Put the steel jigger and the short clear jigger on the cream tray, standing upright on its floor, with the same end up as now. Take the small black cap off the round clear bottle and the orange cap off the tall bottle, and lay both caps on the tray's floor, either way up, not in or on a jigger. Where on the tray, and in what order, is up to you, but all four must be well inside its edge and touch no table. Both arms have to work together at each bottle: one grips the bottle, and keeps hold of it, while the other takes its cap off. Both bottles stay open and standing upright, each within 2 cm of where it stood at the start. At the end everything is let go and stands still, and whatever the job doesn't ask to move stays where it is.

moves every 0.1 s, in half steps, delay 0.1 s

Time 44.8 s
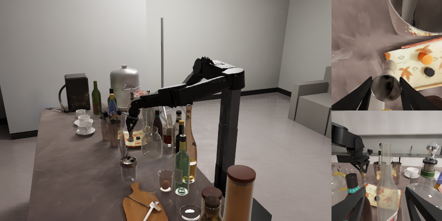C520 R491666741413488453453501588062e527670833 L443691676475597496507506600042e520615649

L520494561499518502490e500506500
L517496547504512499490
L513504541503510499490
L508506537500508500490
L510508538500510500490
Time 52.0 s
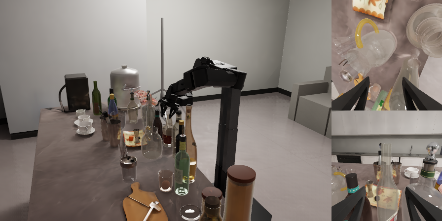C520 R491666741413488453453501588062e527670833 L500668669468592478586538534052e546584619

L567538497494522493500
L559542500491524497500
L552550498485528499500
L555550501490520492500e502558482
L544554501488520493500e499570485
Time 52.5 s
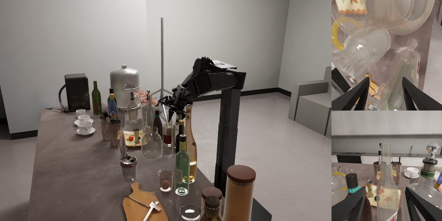C520 R491666741413488453453501588062e527670833 L514680665464589472592539507052e547593615

L526552503489518500500
L525546503488516498500
L516542502486514497500e494552500
L509536505488512498500e496556499
L504532508496506499500
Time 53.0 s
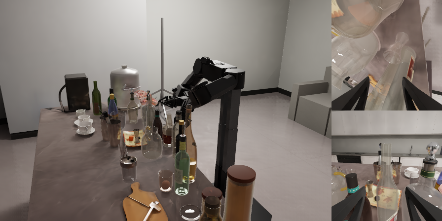C520 R491666741413488453453501588062e527670833 L518690665460586468592539491052e546605614

L492516497495504502500
L491512497492504504500
L495512502496504501500e503530497
L499516502496502499500e508534495
L493512502499500502500
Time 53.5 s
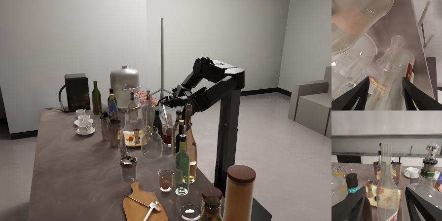C520 R491666741413488453453501588062e527670833 L519696665459584466591538484052e545612614

L489508494495500502500
L489506494
L494506498e505514498
L494500500e506512496
L495498502
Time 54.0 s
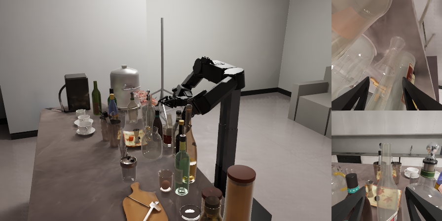C520 R491666741413488453453501588062e527670833 L518698665458584464591538483052e546616614

L490494498
L492494499
L492494497
L494496498
L496496499
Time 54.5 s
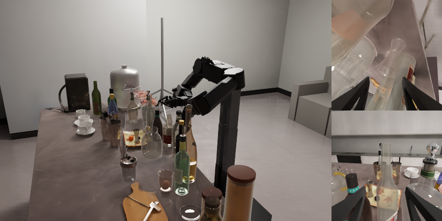C520 R491666741413488453453501588062e527670833 L518698665458584465591539483052e546617614

L497498497
hold
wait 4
L499504497
L497508497
L493516491
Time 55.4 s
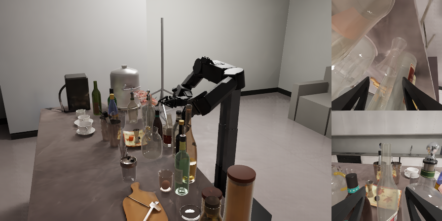C520 R491666741413488453453501588062e527670833 L517698665457583464591539483052e546617614

L491524490
L496524488
L499522491e511526493
L500520494e514526492
L500520494
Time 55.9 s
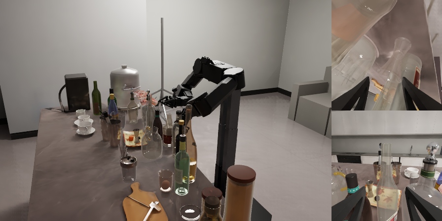C520 R491666741413488453453501588062e527670833 L515702663457583464590539483052e547619614

L494514493
L495510496
L499512497
L501514498
L503512499e507516498
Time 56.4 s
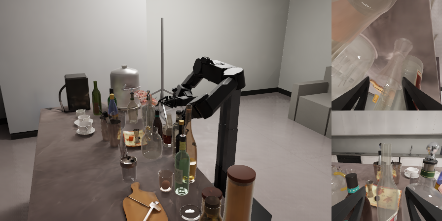C520 R491666741413488453453501588062e527670833 L513704661457583464590540483052e548621613

L504508499e507514498
L504506501
hold
hold
hold
L501502503500500500476
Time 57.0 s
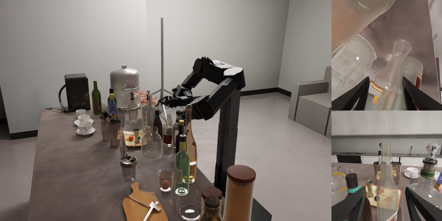C520 R491666741413488453453501588062e527670833 L513705661457583464590539483052e549623613

L501502503500500500476
L501502503500502500487
L501502503500502500488
L502502501500500500488
L502502501500500500488
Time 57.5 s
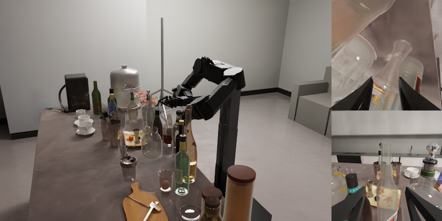C520 R491666741413488453453501588062e527670833 L513705661457583464590540483040e549623613

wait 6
L505492504
L505484508
L513464517501504496490
L518444528503506497490
L512414536507516498490
L512400538510524495490
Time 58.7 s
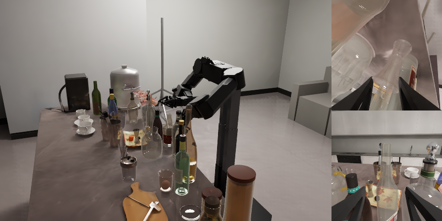C520 R491666741413488453453501588062e527670833 L517700663460584464591536481040e549620612

L504388531510530497490
L499384525508534495490
L483382517504538495490e513368505
L464380512500538500490e517368513
L443392505495538502490
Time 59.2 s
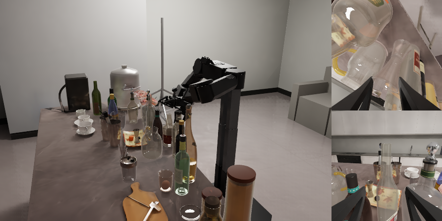C520 R491666741413488453453501588062e527670833 L516673669459589483584530454040e551597612

L425408507494536504490
L408428507494528511490
L405440510497524514490
L421456513499522508490
L421466518499522508490
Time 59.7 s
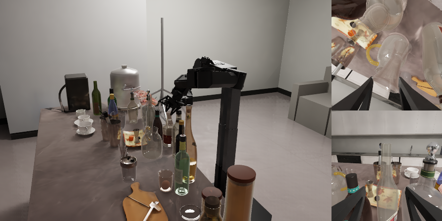C520 R491666741413488453453501588062e527670833 L502661671454588492568529432040e551584615

L419472524499524508490
L424480527502522505490
L428488533503522503490
L427492535503522503490
L431496538504524501490
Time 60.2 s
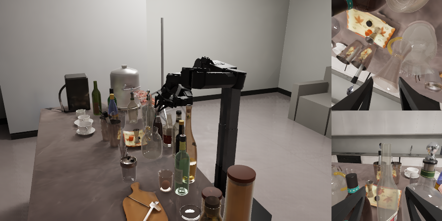C520 R491666741413488453453501588062e527670833 L484657677449586503549532419040e545585620

L434502540504524501490
L435508538502522501490
L438514535500522500490
L438516537500522500490
L440520536500522500490
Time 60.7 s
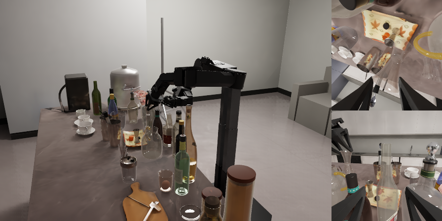C520 R491666741413488453453501588062e527670833 L468659688451585519528536411040e536585629

L438522537500522500490
L443528539500522500490
L443532539500520500490
L447534540500522500490
L463520520499512502490
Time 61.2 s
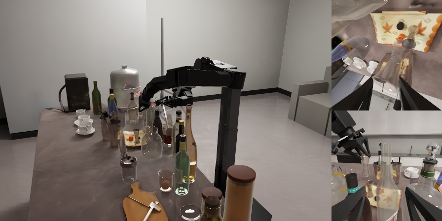C520 R491666741413488453453501588062e527670833 L456666700458585532507538408040e528588640

L465522519499510502490
L462530533500518500490
L453546540498522499490
L469530531499514502490
L472530519499512504490e483538528
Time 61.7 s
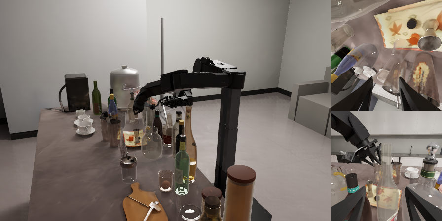C520 R491666741413488453453501588062e527670833 L448676710465585540491540409040e520597652

L471538521501518504490
L466550528504516501490
L479534535500514500490
L479520522499510504490
L479520505500510506490e494532515
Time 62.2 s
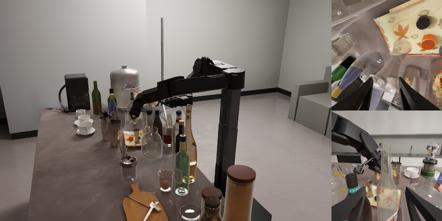C520 R491666741413488453453501588062e527670833 L444685716470583546477541412040e517607658

L485528501499508504490e496538511
L490526509504504501490
L487506517503506503490
L486498516501506504490
L488500510501504504490
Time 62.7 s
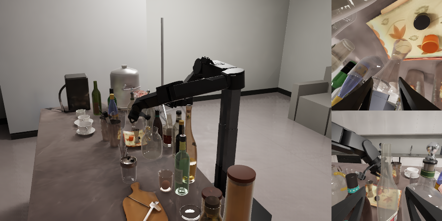C520 R491666741413488453453501588062e527670833 L442692716471583548470540413040e516614661

L495506507501504503490
L495508507499506502490
L495506509499506502490
L493500508e501514504
L496496505e501510498
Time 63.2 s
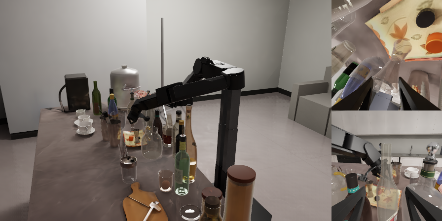C520 R491666741413488453453501588062e527670833 L442695717473583549466539415040e516617663

L495490507506498500490
L493486502
L493486502
L493488502
L494490500
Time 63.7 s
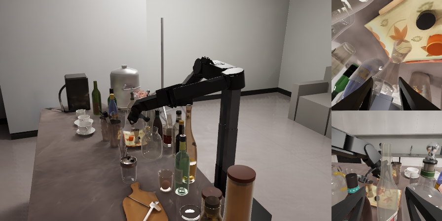C520 R491666741413488453453501588062e527670833 L442695718473583549465540415040e516619663

L496492501
L496494501
L498494499
L498494499
L499494502
L501496504
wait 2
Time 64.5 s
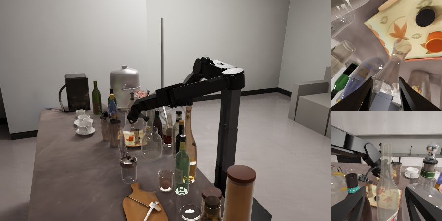C520 R491666741413488453453501588062e527670833 L441694718472582549465539415040e516618663

hold
L502506501
L502510501
L504520499
L504530495
L505542491
L507546492
L507536498
L504528499
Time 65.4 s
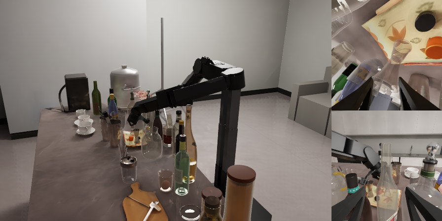C520 R491666741413488453453501588062e527670833 L441698718472581551467542415040e516621664

L504522499
L505520498
L505518498
L505518498
L505518498
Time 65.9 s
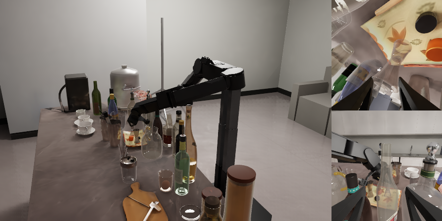C520 R491666741413488453453501588062e527670833 L441699718472581551466541415040e516622664

L504514499
L502508501498500499519
L500502500497500501519
L500500500499500502514
hold
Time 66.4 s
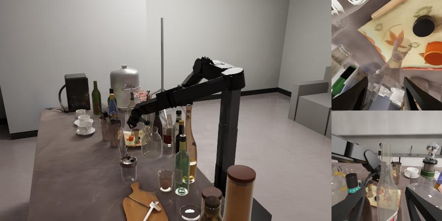C520 R491666741413488453453501588062e527670833 L442701718472582550466540415057e516623665

hold
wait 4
L501492496
L504486495
L509464488
L507442475
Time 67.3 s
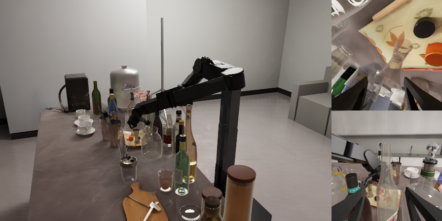C520 R491666741413488453453501588062e527670833 L443701718472582549466540415057e516621663

L505416468
L507404469
L505404481
L499408485
L496434492
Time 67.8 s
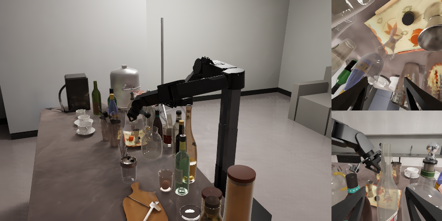C520 R491666741413488453453501588062e527670833 L443683709472583548466538414057e518610653

L496452494
L500474500
L501484503
L501488504
L499488504
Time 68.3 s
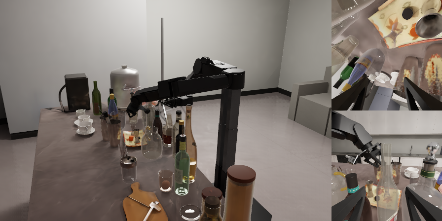C520 R491666741413488453453501588062e527670833 L443677708472583548465538414057e519605651

L499488504
L498490499
L500494500
hold
hold
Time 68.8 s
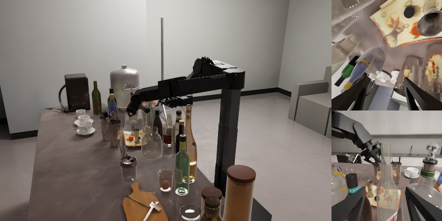C520 R491666741413488453453501588062e527670833 L443675708471582549465539415057e520605651

hold
hold
hold
hold
hold
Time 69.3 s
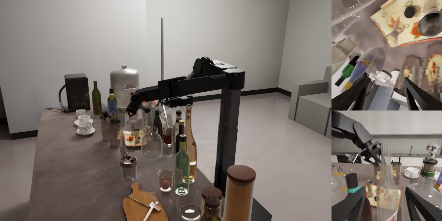C520 R491666741413488453453501588062e527670833 L443675708472582549465539415057e520605651

hold
hold
hold
hold
hold
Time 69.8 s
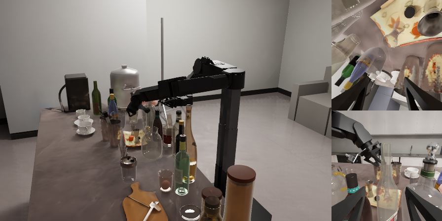C520 R491666741413488453453501588062e527670833 L443675708472582549465539415057e520605651

hold
hold
hold
hold
hold
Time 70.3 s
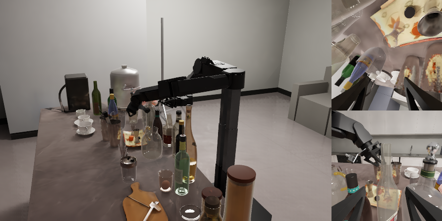C520 R491666741413488453453501588062e527670833 L443675708472582549465539415057e520605651

done
